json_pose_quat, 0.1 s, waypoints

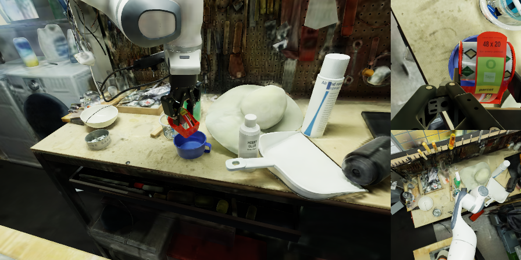R 467 -398 128, 7 13 -99, 91 -40 1, 56. Camera -13 -599 425, 79 27 -55, 28 -96 -8
{"arm": {"position": [0.467, -0.398, 0.128], "rotation": [0.035, -0.835, -0.545, -0.062], "gripper": 0.056}}

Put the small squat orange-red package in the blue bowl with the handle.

{"arm": {"position": [0.476, -0.409, 0.126], "rotation": [0.050, -0.831, -0.548, -0.078], "gripper": 0.016}}
